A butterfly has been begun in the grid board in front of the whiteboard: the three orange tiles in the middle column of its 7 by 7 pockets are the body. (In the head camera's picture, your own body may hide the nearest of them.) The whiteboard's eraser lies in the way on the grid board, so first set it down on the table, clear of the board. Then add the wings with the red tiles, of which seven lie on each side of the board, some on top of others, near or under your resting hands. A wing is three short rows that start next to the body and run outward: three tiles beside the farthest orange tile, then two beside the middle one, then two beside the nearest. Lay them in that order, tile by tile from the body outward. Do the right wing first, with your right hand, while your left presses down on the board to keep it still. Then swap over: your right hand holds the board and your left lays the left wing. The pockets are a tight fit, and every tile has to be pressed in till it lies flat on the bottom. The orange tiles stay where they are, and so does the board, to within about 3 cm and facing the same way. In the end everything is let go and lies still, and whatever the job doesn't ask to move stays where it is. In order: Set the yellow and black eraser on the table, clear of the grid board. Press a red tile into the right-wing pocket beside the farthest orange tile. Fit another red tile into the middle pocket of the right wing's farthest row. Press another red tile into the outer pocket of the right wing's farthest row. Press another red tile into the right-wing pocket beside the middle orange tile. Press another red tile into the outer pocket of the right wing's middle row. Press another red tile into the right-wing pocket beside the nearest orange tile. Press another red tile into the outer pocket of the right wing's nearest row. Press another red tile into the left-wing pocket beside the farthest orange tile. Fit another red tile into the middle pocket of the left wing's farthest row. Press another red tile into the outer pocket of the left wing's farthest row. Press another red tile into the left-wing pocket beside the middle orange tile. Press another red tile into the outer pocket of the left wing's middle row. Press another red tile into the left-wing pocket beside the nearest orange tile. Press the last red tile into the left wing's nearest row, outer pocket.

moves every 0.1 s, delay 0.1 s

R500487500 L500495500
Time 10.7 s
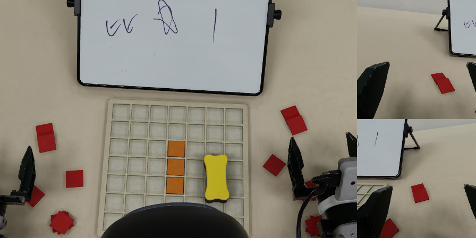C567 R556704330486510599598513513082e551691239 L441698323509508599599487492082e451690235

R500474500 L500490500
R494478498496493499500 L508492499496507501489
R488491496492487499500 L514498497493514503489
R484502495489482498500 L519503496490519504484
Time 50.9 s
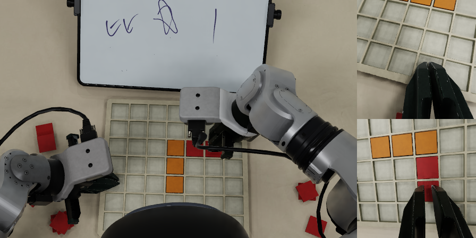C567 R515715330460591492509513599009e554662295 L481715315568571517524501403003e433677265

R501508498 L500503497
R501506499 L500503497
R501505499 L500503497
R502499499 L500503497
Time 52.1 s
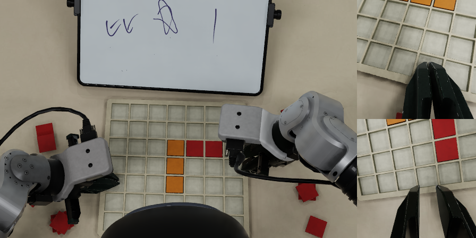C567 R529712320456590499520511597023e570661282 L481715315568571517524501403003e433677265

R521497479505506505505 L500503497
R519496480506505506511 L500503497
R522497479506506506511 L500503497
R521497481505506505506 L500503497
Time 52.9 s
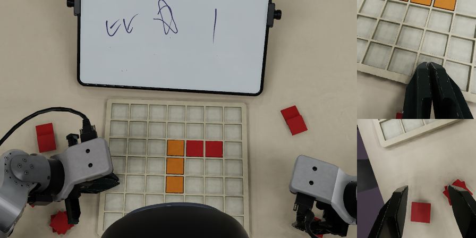C567 R549713303449585514536506593046e582648260 L481715315568571517524501403003e433677265

R508497497505503503500 L500503497
R507501497503503503500 L500503497
R508504496502503502500 L500503497
R509506494501503501500 L500503497
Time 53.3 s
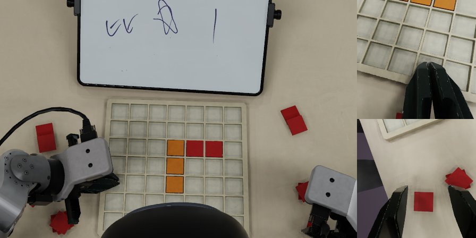C567 R551712302446582519538503593046e582643258 L481715315568571517524501403003e433677265

R509506494 L500503497
R509506493500503500500 L500503497
R510507493500503500500 L500503497
R509507492499503501500e501501495 L500503497
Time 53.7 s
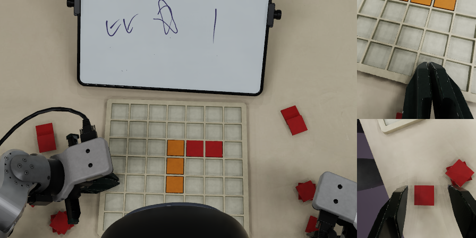C567 R553713301446582521539502592046e581642257 L481715315568571517524501403003e433677265

R507505494 L500503497
R506505495 L500503497
R504504496 L500503497
R504504495 L500503497
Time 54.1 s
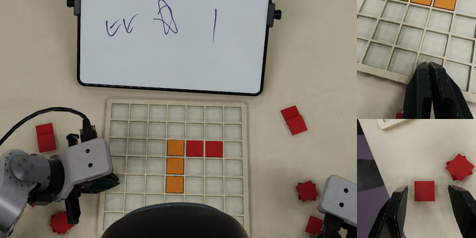C567 R553714302445580524541501591046e582642256 L481715315568571517524501403003e433677265

R505505494498501498500 L500503497
R505505494 L500503497
R503503496 L500503497
R502502498 L500503497
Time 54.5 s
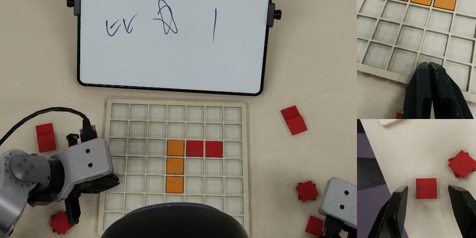C567 R554715300446581522541502591046e582642256 L481715315568571517524501403003e433677265

R502501499 L500503497
L500503497
L500503497
L500503497
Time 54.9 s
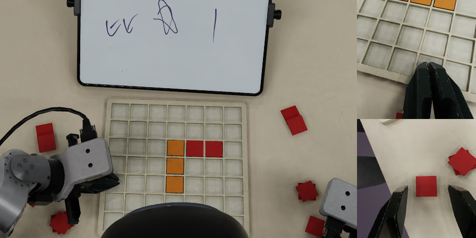C567 R554715300446581523541502591045e582643256 L481715315568571517524501403003e433677265

L500503497
R499504499500500500494 L500503497
R498508499500500500494 L500503497
R499508499499500500493 L500503497
R501506497 L500503497
R502503497499500499495 L500503497
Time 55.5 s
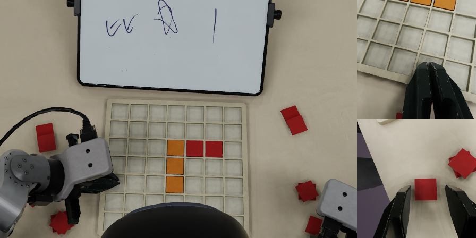C567 R554717300446581523541501591037e582645255 L481715315568571517524501403003e433677265

R500502498 L500503497
L500503497
L500503497
L500503497
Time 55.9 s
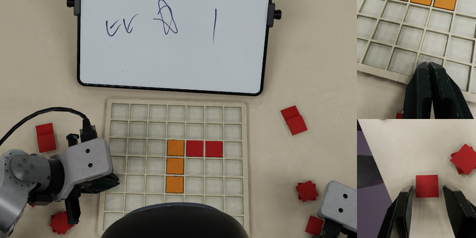C567 R554717300447582523541502591034e582645255 L481715315568571517524501403003e433677265

L500503497
R500500500499500500479 L500503497
R500500499499500500479 L500503497
R500500499499500501489 L500503497
R500500499500499501490 L500503497
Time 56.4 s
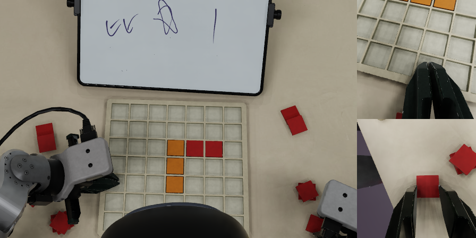C567 R554717300447582523542501591025e582645255 L481715315568571517524501403003e433677265

R500500499500499500490 L500503497
R501497500 L500503497
R501493500 L500503497
R493487509499498499490 L500503497
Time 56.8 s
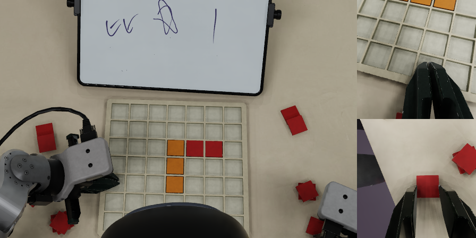C567 R555716299448583521540502592025e582646256 L481715315568571517524501403003e433677265

R483481519498496500490 L500503497
R475486526496493498490 L500503497
R475496522492492496490 L500503497
R477502521491491493490 L500503497
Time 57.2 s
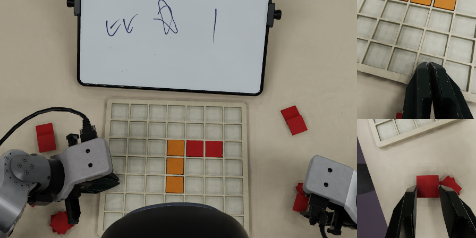C567 R544710311445582515531503595025e581651262 L481715315568571517524501403003e433677265

R490506510492494492490 L500503497
R490506512493494492490 L500503497
R485505519494492493490 L500503497
R478502527495491493490 L500503497
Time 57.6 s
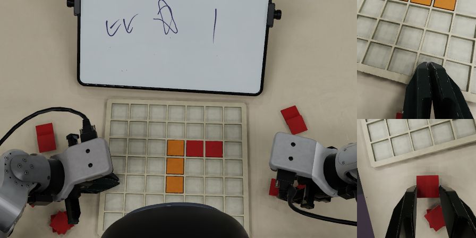C567 R537711316449586505522507597025e577659271 L481715315568571517524501403003e433677265

R489504518495494493490 L500503497
R491504516496495494490 L500503497
R490503517497495495490 L500503497
R487501519499495496490 L500503497
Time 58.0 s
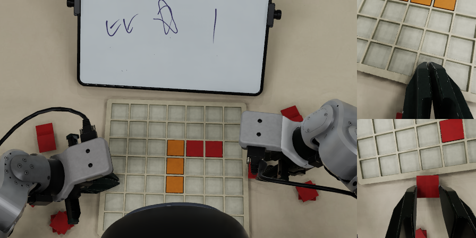C567 R530713322456590495514512598025e569662283 L481715315568571517524501403003e433677265

R491501516499496496490 L500503497
R492500514500496497490 L500503497
R493498513500496498490 L500503497
R493497511501497498490 L500503497
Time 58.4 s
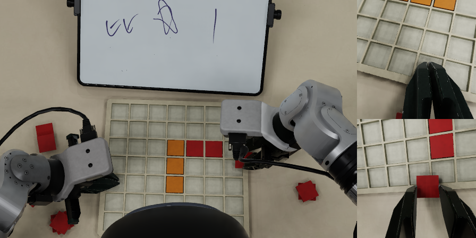C567 R527714325459591491511515598025e563663288 L481715315568571517524501403003e433677265

R493496511501497498490 L500503497
R494495509502497499490 L500503497
R495497509 L500503497
R495500508 L500503497
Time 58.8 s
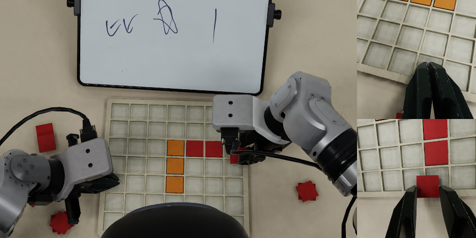C567 R526715327461591489509515598025e561663290 L481715315568571517524501403003e433677265

R495499508 L500503497
R496498506 L500503497
R497498504 L500503497
R498498504 L500503497
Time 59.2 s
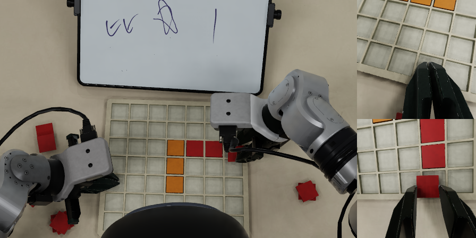C567 R525715328460591489508515599025e560663291 L481715315568571517524501403003e433677265

R497498504 L500503497
R497498504 L500503497
R498498503e500494502 L500503497
R499498502e500494502 L500503497
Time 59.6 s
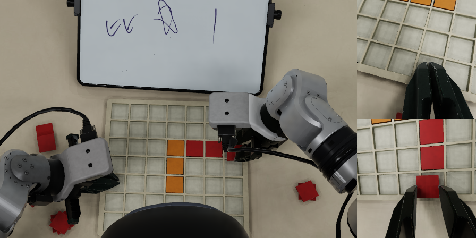C567 R525715329462592491508513599025e560663291 L481715315568571517524501403003e433677265

R499498500 L500503497
R499498500 L500503497
R499498500 L500503497
L500503497
